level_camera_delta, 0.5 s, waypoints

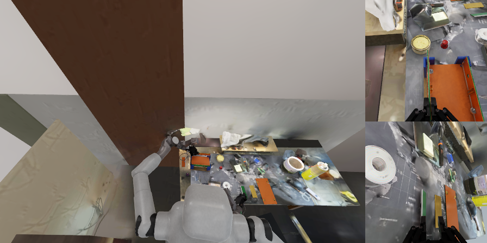R 423 1143 280, 57 47 68, 62 -79 3, 20. L 117 1085 584, 78 62 -7, -9 1 -100, 3. Camera 1197, -1 76 65, 100 1 0

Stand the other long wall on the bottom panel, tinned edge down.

R500500500500500500499 L498504500501500502497
